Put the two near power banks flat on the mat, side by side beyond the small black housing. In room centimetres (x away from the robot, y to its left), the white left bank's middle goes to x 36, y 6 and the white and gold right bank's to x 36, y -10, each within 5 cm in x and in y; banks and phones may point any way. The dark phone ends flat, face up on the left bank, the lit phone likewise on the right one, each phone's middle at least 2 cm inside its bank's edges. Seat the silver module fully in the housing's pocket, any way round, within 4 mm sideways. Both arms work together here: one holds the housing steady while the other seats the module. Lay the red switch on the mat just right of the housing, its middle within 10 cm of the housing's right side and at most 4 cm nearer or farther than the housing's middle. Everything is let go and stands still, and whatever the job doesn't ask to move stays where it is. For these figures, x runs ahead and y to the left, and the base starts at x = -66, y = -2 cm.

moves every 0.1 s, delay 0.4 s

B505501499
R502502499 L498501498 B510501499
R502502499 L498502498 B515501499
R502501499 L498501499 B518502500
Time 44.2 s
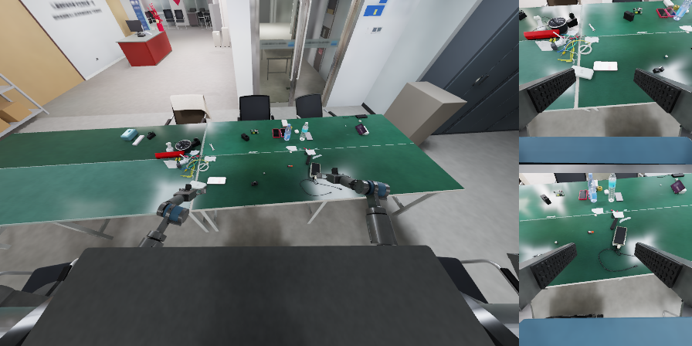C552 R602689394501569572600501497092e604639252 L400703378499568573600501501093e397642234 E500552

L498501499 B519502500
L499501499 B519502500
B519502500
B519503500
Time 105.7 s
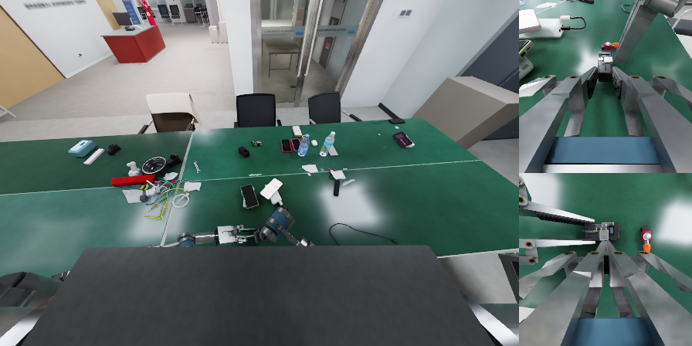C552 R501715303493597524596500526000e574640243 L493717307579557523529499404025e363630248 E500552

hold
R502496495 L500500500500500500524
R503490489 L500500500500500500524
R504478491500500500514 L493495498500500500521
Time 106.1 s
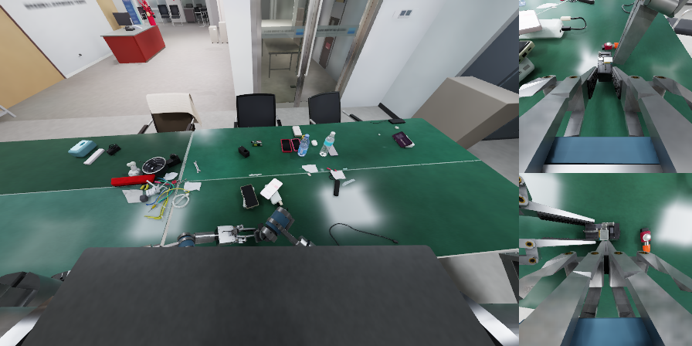C552 R501715303493597525596500527000e574640243 L493717308579556523529500404025e363630248 E500552

R504467495500500500506 L487490496500500500505e490497485
R522466498500500500540 L477484494500500500506e482492482
R542467499500500500538 L469477494499499500506
R545473500500500500540 L463472501499500501524
R541478499500500500540 L461464507500500500521
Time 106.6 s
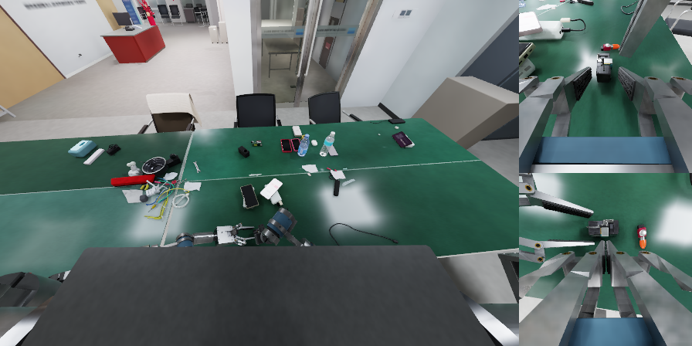C552 R502706300493597525596500527007e577640243 L491715307579557523527501404047e359627247 E500552

R531485499500500500540 L464467510500500500528
R521491499500500500532 L469473508500500500517
R510496500500500500516 L478481506500500500516e484481499
R502500500500500499506 L485487504500500501508e491490494
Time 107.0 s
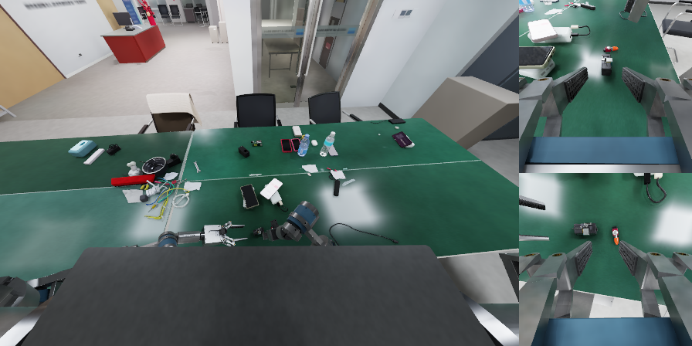C552 R521693301492596526596500527069e585641243 L474701307579557523528500404074e346617245 E500552

R500500499 L494494500498499500505
L497500501
hold
hold
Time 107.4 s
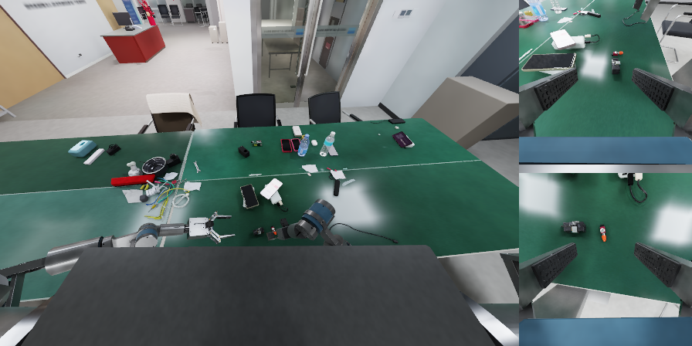C552 R525691300493596525596500527092e589642243 L466693310579557523528500404091e338608247 E500552

hold
R492507500500500500485 L507504498500500500494
R483513500500500500485 L513509496500500500494
R473520499500499500460 L522517493501501500480
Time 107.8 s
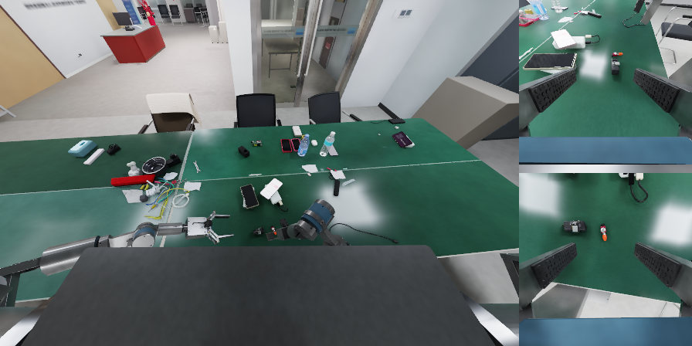C552 R525691300493596525596500527092e589642243 L466693309579557523528499404092e338608246 E500552

R467525498500499500469 L529522492500500500484
R465527498500499500460 L532522492500500500476e533535481
R464527499500499501468 L531522492500500500486
R473519499500499501465 L523516494500500499486
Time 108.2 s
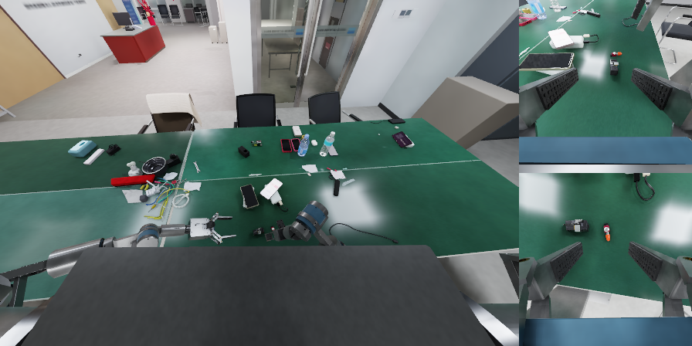C552 R519697300493597525596500528065e585642243 L470697308579557523528500404080e343614244 E500552

R480514499500499500481 L516510496500500499495
R490507500 L507505498
R498501500 L502501499e504503495
Le502502496
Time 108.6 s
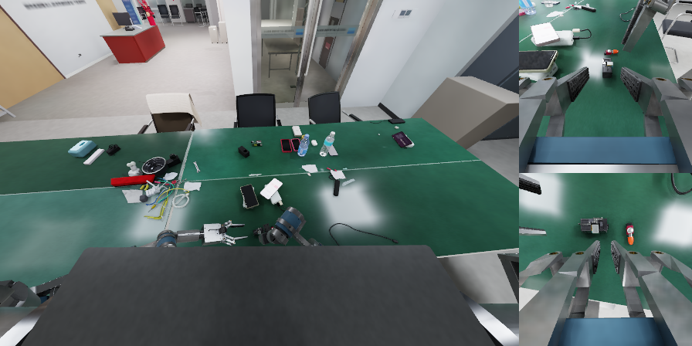C552 R505707299492597525596500529004e578641242 L483706305579557523528500404054e353625239 E500552

hold
hold
hold
L503508502
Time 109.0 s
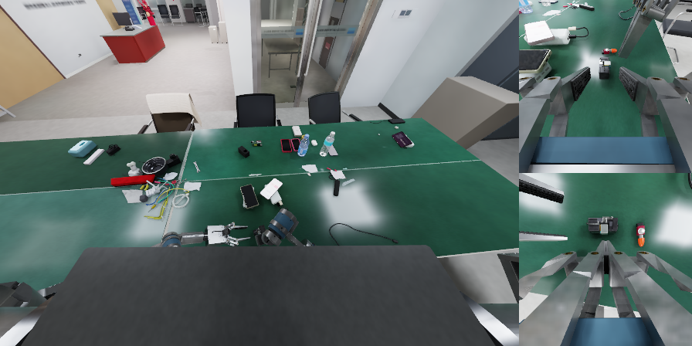C552 R502709299492597524596500529000e576640242 L484707304579557523528500404051e356627238 E500552

L506516502
L511520504500499501500e518512499
L516521506e524515498
L516515504
L514511503
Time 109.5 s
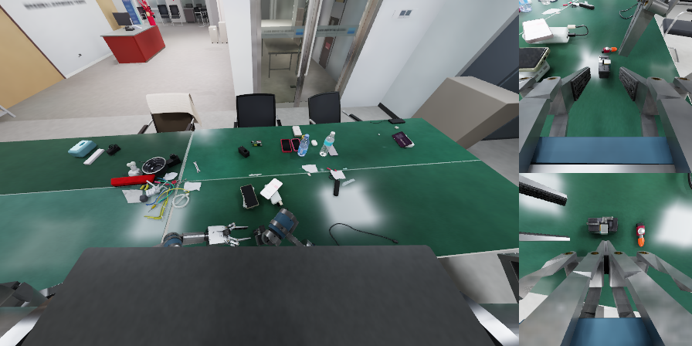C552 R502709299492597524596500529000e576640242 L485710305579557523528500404051e359629238 E500552

L508504503500499499460
L502500501500499499460
L500500500500500500463
L500501500500500500476
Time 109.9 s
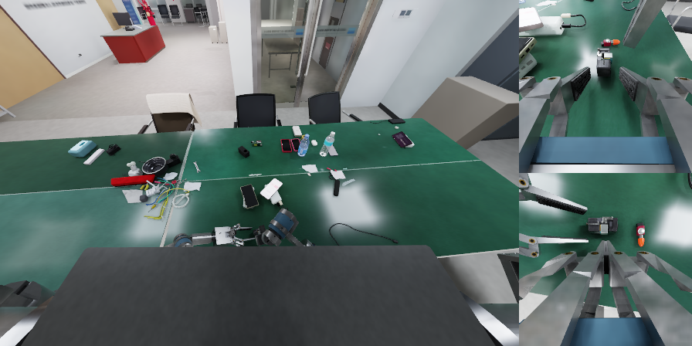C552 R502709299492597524596500529000e576640242 L491718307578558524529500404051e365632239 E500552

L500500500500500500476
L500500500500500500476
hold
hold
